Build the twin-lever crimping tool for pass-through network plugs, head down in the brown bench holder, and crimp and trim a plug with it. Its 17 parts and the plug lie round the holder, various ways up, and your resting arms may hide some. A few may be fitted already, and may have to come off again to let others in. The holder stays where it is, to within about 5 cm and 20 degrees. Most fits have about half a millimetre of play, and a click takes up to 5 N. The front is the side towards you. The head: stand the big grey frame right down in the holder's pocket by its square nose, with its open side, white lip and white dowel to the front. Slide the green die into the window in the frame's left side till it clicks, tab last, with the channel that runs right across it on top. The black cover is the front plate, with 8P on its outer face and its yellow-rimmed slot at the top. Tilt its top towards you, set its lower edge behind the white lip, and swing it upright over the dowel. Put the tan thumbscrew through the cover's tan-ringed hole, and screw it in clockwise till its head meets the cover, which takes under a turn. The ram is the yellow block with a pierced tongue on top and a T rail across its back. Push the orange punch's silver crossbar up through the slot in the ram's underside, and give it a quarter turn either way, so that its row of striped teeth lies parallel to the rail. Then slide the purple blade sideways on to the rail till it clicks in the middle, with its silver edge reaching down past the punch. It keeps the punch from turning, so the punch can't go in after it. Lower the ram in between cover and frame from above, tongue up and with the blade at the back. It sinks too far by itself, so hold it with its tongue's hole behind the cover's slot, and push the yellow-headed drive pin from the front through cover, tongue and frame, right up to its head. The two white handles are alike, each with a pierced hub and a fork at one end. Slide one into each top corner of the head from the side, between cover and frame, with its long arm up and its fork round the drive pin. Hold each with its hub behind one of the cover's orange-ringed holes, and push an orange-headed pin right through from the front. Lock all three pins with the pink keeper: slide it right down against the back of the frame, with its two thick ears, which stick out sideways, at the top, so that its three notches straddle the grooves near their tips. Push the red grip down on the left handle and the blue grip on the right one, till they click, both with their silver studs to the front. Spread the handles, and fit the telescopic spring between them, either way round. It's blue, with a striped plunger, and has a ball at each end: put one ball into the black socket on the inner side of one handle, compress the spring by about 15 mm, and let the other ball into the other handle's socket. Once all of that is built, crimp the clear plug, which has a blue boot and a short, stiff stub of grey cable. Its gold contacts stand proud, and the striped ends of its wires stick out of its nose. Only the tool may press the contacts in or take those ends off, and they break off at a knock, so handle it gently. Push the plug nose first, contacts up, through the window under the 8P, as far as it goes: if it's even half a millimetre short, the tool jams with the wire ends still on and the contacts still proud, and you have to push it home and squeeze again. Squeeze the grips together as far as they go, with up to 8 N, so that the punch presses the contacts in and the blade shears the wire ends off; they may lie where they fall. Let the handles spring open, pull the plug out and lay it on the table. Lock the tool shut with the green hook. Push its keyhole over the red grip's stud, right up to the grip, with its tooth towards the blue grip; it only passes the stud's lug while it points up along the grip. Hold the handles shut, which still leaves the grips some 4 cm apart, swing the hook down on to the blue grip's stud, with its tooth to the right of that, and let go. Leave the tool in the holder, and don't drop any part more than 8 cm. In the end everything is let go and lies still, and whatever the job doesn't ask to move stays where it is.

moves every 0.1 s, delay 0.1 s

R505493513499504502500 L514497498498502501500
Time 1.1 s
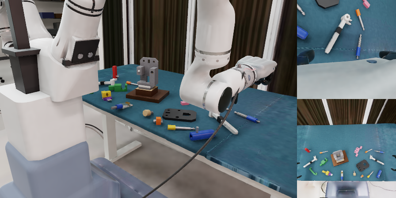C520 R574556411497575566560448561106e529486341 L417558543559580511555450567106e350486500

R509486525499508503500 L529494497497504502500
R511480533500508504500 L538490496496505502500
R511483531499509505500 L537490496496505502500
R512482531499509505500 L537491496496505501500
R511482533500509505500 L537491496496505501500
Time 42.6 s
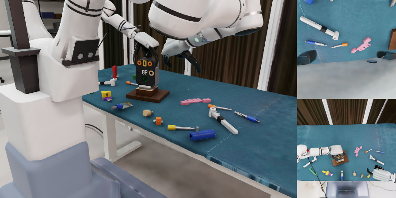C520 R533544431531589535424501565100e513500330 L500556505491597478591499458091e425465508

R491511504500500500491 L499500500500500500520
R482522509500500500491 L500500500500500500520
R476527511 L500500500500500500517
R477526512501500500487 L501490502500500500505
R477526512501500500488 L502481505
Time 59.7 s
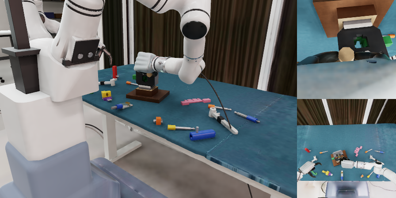C520 R506566496520573566410488541025e532505394 L445559514524586455589499545100e380457513

R498500500
R498501499
R498500499
hold
R499500500500500500520
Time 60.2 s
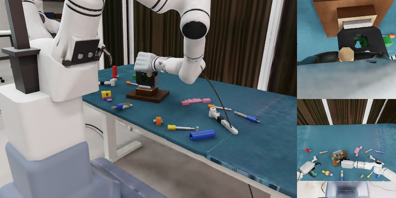C520 R506566496520573566409488541024e532505394 L445559514524586455589499545100e380457513

R499501500500500500520
R500500500500500500510
R501500500500500500505
hold
R502500501
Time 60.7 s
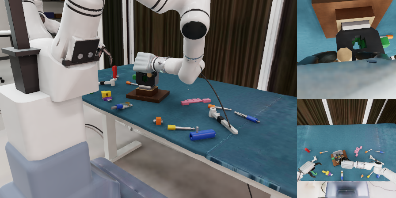C520 R505566496519573566409487540033e532505394 L445559514524586455589499545100e380457513

hold
R500499500499501492500
R499499499497501485500
R502499499496501483500
R505500499495501481500
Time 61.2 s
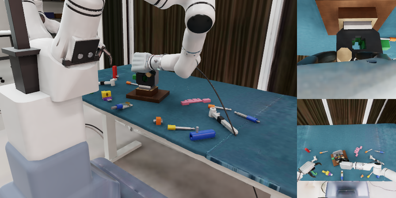C520 R504566495529571564409501541033e534501393 L445559514524586455589499545100e380457513

R502499500496501483500
R502499500497501486500
R503500500496500485500
R502499501495499483500
R501498501495499482500
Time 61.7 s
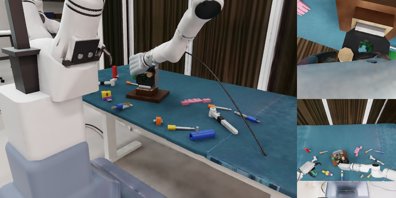C520 R505566495549564559413530540033e537493393 L445559514524586455589499545100e380457513

R501499501495499481500
R501499501495499483500
R501499501496499486500
R501498501496499485500
R501499501495498483500
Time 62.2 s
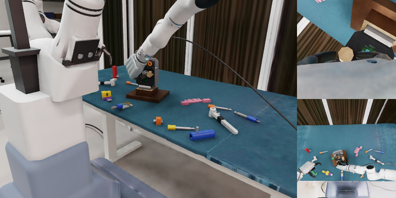C520 R505566495565552555425557534033e537487399 L445559514524586455589499545100e380457513

R500498502494497482500
R501499501494498481500
R500499501495498483500
R498500500495498485500
R498500499494498485500
